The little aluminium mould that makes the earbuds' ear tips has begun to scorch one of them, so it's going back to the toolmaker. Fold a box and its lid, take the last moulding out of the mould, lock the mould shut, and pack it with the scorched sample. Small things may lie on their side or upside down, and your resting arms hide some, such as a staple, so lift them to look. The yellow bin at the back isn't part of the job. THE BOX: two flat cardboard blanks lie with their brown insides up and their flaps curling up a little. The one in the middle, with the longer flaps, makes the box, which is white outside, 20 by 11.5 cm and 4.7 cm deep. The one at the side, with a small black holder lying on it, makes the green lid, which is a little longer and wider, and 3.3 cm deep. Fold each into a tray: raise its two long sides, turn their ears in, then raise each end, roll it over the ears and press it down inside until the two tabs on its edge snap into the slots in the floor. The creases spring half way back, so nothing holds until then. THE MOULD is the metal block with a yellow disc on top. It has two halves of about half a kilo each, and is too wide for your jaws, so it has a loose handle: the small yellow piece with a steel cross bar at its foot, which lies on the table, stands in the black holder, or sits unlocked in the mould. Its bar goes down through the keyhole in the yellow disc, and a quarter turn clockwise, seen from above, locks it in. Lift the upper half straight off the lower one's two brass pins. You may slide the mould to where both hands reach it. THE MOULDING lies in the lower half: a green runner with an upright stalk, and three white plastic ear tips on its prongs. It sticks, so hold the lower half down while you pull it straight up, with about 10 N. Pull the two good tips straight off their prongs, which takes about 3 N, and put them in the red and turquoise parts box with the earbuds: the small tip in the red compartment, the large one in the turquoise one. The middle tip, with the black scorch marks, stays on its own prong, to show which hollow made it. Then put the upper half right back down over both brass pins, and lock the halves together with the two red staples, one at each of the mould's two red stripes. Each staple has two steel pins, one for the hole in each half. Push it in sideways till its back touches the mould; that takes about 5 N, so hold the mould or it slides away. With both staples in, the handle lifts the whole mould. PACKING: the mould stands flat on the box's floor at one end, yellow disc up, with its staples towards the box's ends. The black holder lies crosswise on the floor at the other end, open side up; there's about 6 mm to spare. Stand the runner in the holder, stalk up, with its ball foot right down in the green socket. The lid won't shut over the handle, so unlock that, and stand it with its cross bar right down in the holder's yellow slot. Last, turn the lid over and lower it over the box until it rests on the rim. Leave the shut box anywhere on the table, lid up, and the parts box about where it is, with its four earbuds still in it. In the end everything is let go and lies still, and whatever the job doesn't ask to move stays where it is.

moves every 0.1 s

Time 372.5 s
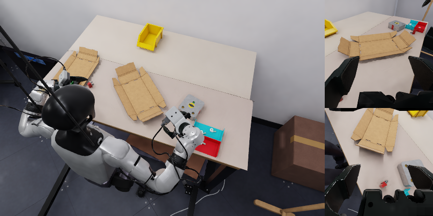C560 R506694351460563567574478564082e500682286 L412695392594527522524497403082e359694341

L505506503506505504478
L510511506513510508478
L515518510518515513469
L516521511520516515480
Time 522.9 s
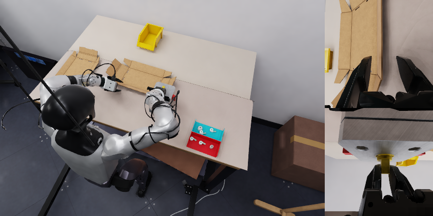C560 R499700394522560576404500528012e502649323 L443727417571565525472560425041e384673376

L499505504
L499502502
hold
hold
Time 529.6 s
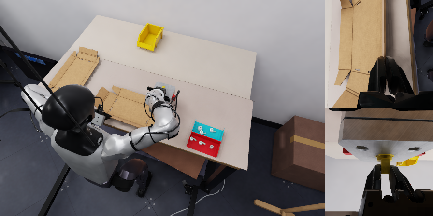C560 R499700394523560576404500528012e502649323 L434728371571565526472560425003e368671367

hold
hold
hold
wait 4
R490500512
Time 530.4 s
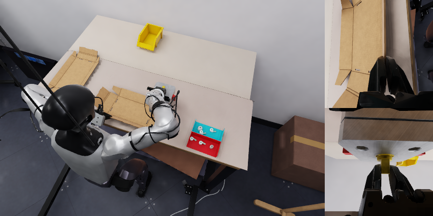C560 R499700394523561576404500529012e501649324 L434728371572565526473560425003e368671367

R481500524
R483499522
R483496525503501501490
R486498525501503500490
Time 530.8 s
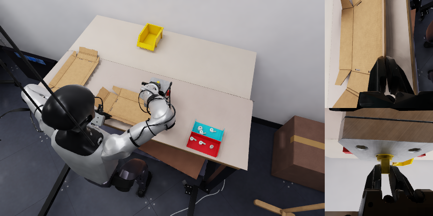C560 R492700401521560577404500527012e498649331 L434728371572565526473560425003e368671367

R487501521
R483499524
R485499526
R489500521
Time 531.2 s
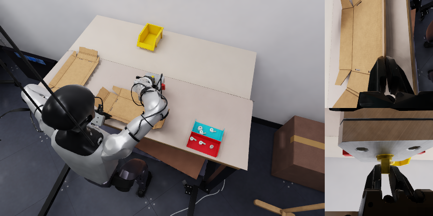C560 R484700410522560577404500527012e491651341 L434728371572565526473560425003e368671367

R486499523
R486499525
R490500521
R487502522
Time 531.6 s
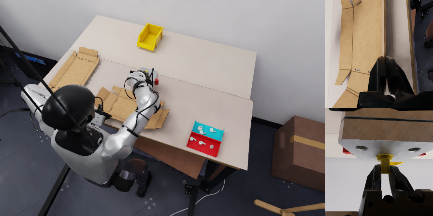C560 R477700418520560577403499526012e484653347 L434728371572565526473560425003e368671367

R487506524500503500490
R491507518
R491511513
R495517511501504498490
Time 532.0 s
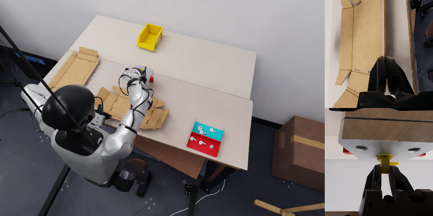C560 R470704424520561577404499527012e476658352 L434728371572565526473560425003e368671367

R494525511501503498490
R493525509
R503513506502502497490
R510510504503503496490
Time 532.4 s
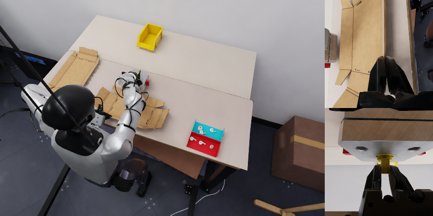C560 R465713426519562576404497527012e470665354 L434728371572565526473560425003e368671367

R512510502503503496490
R509511501501502496490
R506511500500500497490
R506508501501500497490
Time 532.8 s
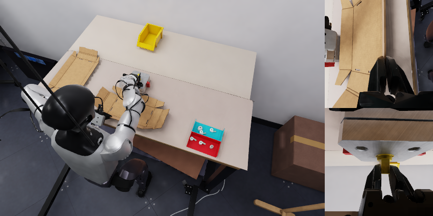C560 R465717426520561577404497528012e469668354 L434728371572565526473560425003e368671367

R508507500501501496490
R508506500501501496490
R507506500501500497490
R507506500501500497490
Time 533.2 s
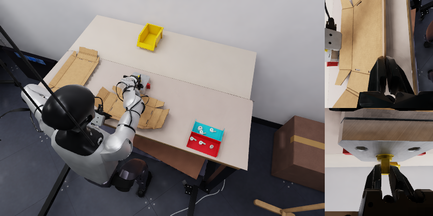C560 R465720425520561577404497528012e469670354 L434728371572565526473560425003e368671367

R507507500501500496490
R506506500501500496490
R506505499500500497490
R506504498499500497490
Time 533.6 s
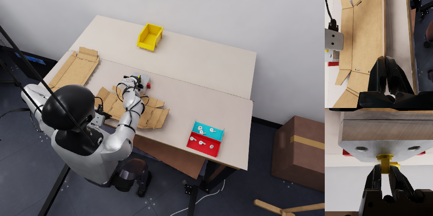C560 R465720426521560578404497528012e469671354 L434728371572565526473560425003e368671367

R506504498499500497490
R506504498499500497490
R506504498499500497490
R505504498499500497490
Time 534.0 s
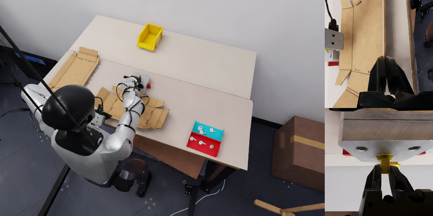C560 R466720426521559578404497528012e469671354 L434728371572565526473560425003e368671367

R504504498
R504504498
R502504498
R502504498
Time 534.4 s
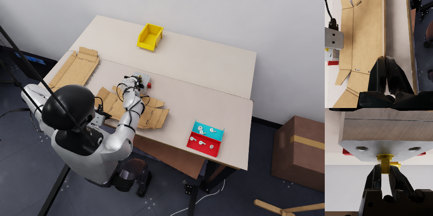C560 R466720426522558578404499528012e469671354 L434728371572565526473560425003e368671367

R501503498
R501503498
R501503498498501500514
R501503498498500500505
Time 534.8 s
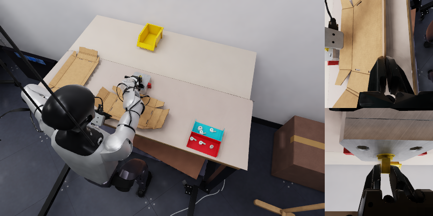C560 R467720426523558578404499528013e469671354 L434728371572565526473560425003e368671367

R500503498
R496505497
R497505497
R497504497
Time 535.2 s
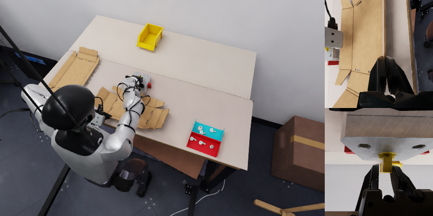C560 R468720426523558578404499529017e469671354 L434728371572565526473560425003e368671367

R497504497
R497503498499500501515
R498502499500500501515
R498501500501500501509
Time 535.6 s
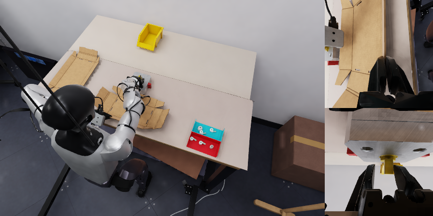C560 R468721426524559577404500529031e469671354 L434728371572565526473560425003e368671367

R497501501
R497500501
R498500501
R497487487
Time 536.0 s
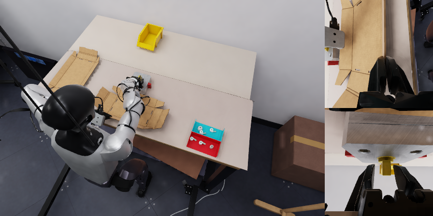C560 R468721425524559577404500529031e470670354 L434728371572565526473560425003e368671367

R494476473
R495477467500506511488
R498486469501513519488
R503491474502517526482
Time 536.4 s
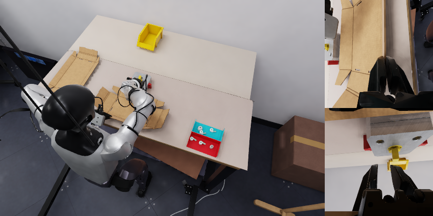C560 R471714415526561575409489541018e482663350 L434728371572565526473560425003e368671367

R505493474502518528488
R508492474502518528485
R507490475503518528491
R505490477503518528500
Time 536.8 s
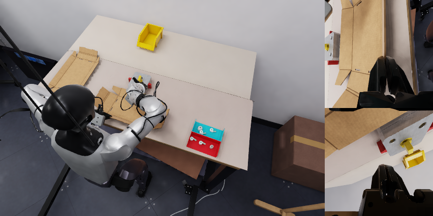C560 R478713406524568569430463561000e492663343 L434728371572565526473560425003e368671367

R505490478503519528500
R505489479503518528500 L502493503494500503498
R506487479504518527500 L503487507488500505498
R506487479504518527500 L505481510483500506498
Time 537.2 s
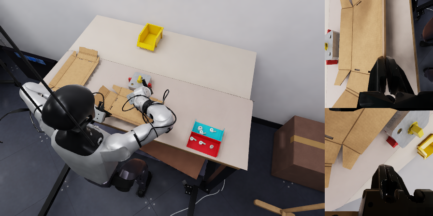C560 R483712398521573565458446573000e499664335 L434726372569568522470556422003e368668367

R506487479504518527500e516509471 L506481509481500506498
R507486479505518528500e515509469 L506481510481500506498
R507483481506518527500 L506480511482499506498
R507481482506518527500 L506479512483499505498
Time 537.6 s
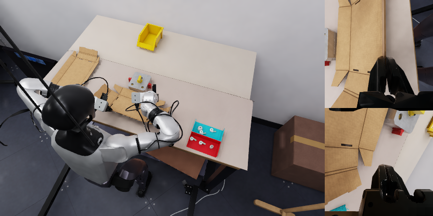C560 R488711389514577562497438578000e504667324 L436720375563577506466534412003e369662367

R507483481505518527500 L507479514484499505498
R508484480505518527500 L508478515484499505498
R508483481506518526500 L509477517485499505498
R508483482506518526500 L509476520488498504498
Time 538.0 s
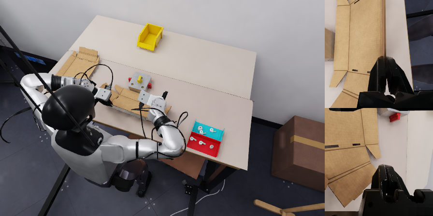C560 R495708380505579561541443571000e507665311 L437714378556582486463510408003e373659370

R507483482506517526500 L510477522490498502498
R507483483506517527500 L510477524494498501498
R508482484507518527500 L511477526496498500498
R511481485507519527500 L512477527
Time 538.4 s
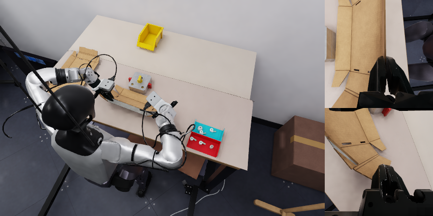C560 R500706371496578562572459556000e506659300 L439709383552582475463495407003e378658373

R511481484507519526500 L512478527502497498498
R512481485507519526500 L512480527505497497498
R513482485507520527500 L511481526506498497498
R514486483506521528500 L511484525506498497498
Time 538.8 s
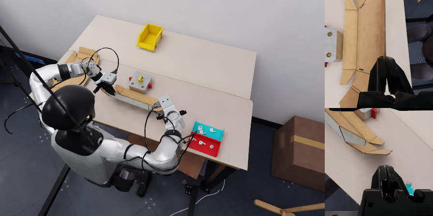C560 R505701364489574567592482535000e501648295 L441704388551582474463493407003e382657374

R515489481505521528500 L511485525506498497498
R511493488503514518500 L509488521506498497498
R506497494502507509500 L507491516506498497498
R502499499501502502500 L505494512505498497498
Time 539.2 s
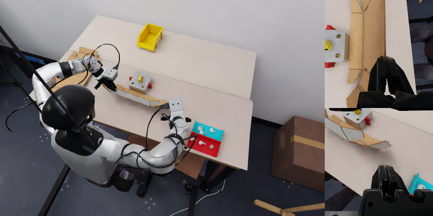C560 R508699360486569571598500520000e498644294 L443702391552581474463495407003e384657375

R502499499 L504495510505498498498
R502499500 L504496510505498498498
L504496509504498498498
L504496509504498498498
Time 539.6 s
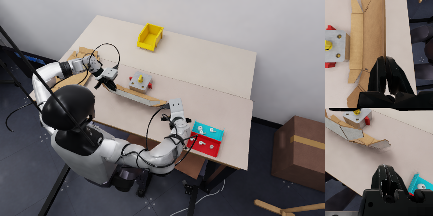C560 R508699360486569571598500519000e498644294 L443702391553581475463495407003e384657375

L504496509504498498498
L504496509504498498498
L504496509504498498498
L504496509504498498498
L504497508504498498498
R489506515498498500500 L498499494504498499498
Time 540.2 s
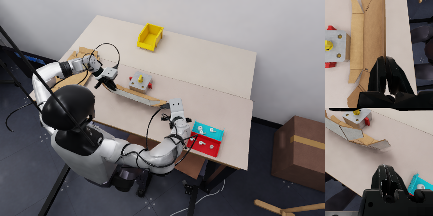C560 R508699361486569571598500519000e499646294 L443702391553581475463496407003e383656375

R478512531496497499500 L492502479504498499498
R469517541495495498500 L489510468503498499498
R469515543494494496500 L490516464
R468516539493493494500 L494523468
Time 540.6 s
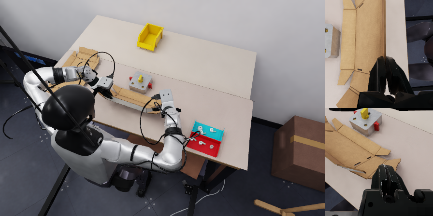C560 R495704375479571568596503526000e506662301 L438707382553583480466499406003e376657371

R470520533492495493500 L495527473
R465524523491495493500 L498531481
R459526518491494495500 L500532488
R453523516492493496500 L504532501502501498498
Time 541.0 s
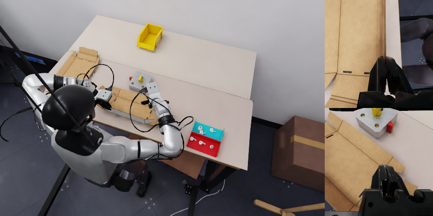C560 R484711384479577561595500532000e506673315 L435718375553582478466497406003e374661371

R451522516493493496500 L507531511502501498498
R468513509496496497500 L507518513503500498498e506517506
R486505504499498497500 L505506512504499498498e502510502
R498498501 L505496509504500498498
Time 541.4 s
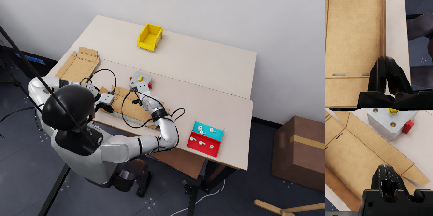C560 R473717388480581555594500535000e503678325 L436727376553582478466497406003e376667372

R495497501 L505495508503500498498
R495497501501497499500 L505495506
R495497501 L505495505
R495497501 L504496503
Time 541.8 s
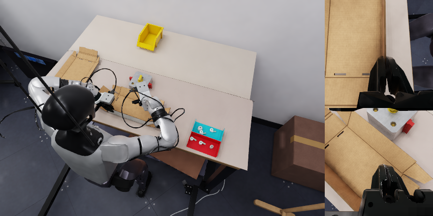C560 R473717387480581554593500535000e503678325 L437726377554582479466498406003e376667372

R496496502 L503497503
R497497501 L502498501
R497498501 L501499501
hold
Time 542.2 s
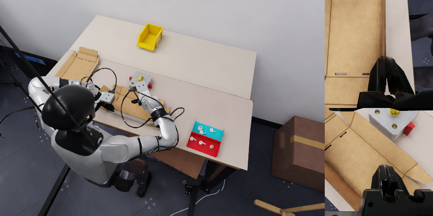C560 R472716388479581555593499537000e502678325 L437726377554581479465499406003e376667373

hold
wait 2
R501511503 L496500506
R502521506 L493500511
R504529510 L490500516
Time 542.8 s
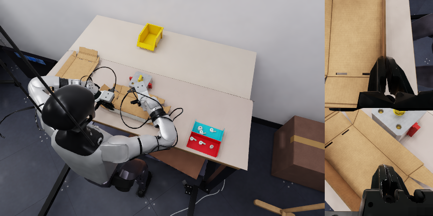C560 R471720389478581555592499539000e501680326 L437725379555581479465500406003e376667372

R509533510 L488502517
R508534510 L487502517
R508532509 L486502520
R508523506 L489502517502497501498
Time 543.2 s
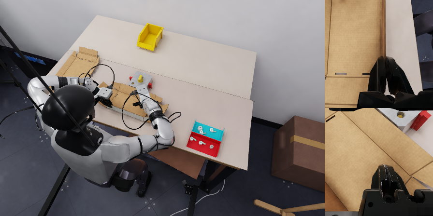C560 R472730392478581555592499538000e499684328 L434725383555580476463498407003e375667372

R508513505 L495502517502497501498
R508507505 L499502517502497501498
R506505507 L501502518
R507503508 L503500517
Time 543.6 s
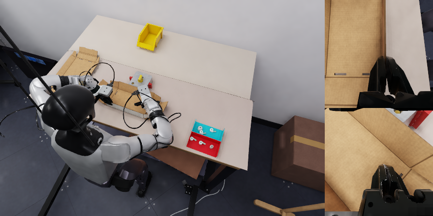C560 R473732394478581555593499538000e498685329 L434726387554581477464498407003e377668373

R506502506 L502499514
R506501505 L502498513
R505501504 L502498513
R505501505 L502498514
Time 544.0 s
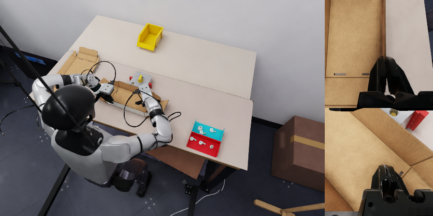C560 R474732396479581555593499538000e497685331 L434727390554581477464497407003e379669374

R504501504 L502498512
R505501506 L501500509
R505501507 L499503506
R505501506 L499503504
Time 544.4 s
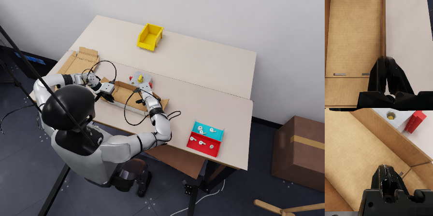C560 R474732398478581555593499538000e497684332 L435727391554581477463498407003e379669374

R504501503 L499502504
R504501501 L499501504
R503501501 L499501504
R503501501 L499501504
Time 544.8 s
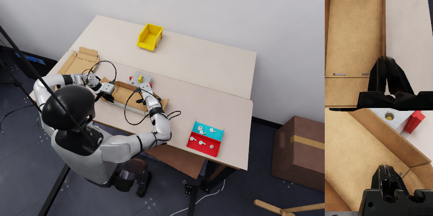C560 R475732398479581555593499538000e496684332 L435727391554581477464498407003e379669374

R503501501 L499501504
R502501500 L499501504
L499501503
L499500503
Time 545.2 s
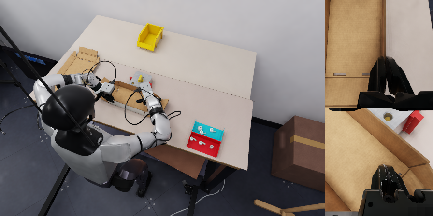C560 R475732399479581555593499537000e496684332 L435727391554581478464499407003e379669374

L499501503
L498501503
L498501503
R505483492 L498501503
R510466485 L499501503
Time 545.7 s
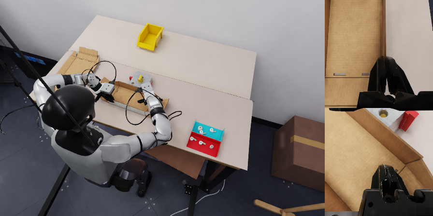C560 R479731397482582554593497535000e498683330 L435727391554581478464499407003e379669374

R508452476501500502500 L498501503
R501449474503499503500 L498501503
R496465458507504504500 L499500503
R490483444511508505500 L498501503
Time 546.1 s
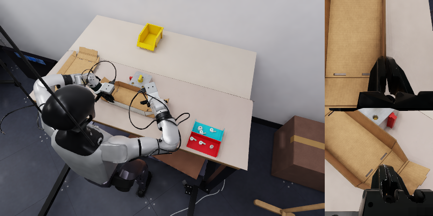C560 R483718388484581556595497532000e504677321 L435727391554581478464499407003e379669374

R484494440515510507500 L499501503
R481490449519509506500 L499501503
R485501474515505504500 L498501503
R489512497512500502500e492521483 L498500503
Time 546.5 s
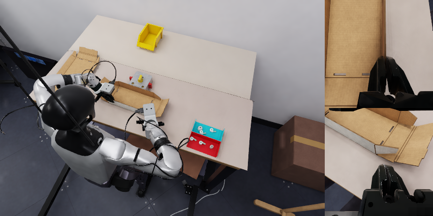C560 R480722367487572569598501518000e505676297 L435727391554581478464499407003e379669374

R497516517507502501500e493534505 L499501503
R509521518500507499500 L499501503
R515512525497511498500 L499501503
R516508527496512499500 L499501503
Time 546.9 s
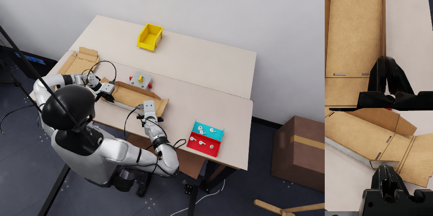C560 R481725376492568573599499511000e503686303 L435727391554581478464499407003e379669374

R516498528495517500500 L499501503
R516489529495521500500 L498501503
R515483531495522501500 L499501503
R517481534496521501500 L499500503
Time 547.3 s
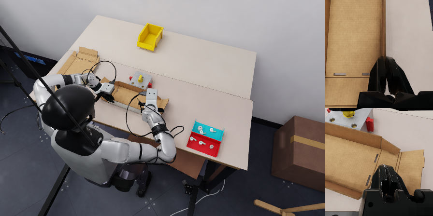C560 R486720389509570571599498489000e501688316 L435727391554581478464499407003e379669374

R520491539497514501500 L499501503
R523499543497507501500 L498501503
R523513539497503501500 L499501503
R521522534 L499500503
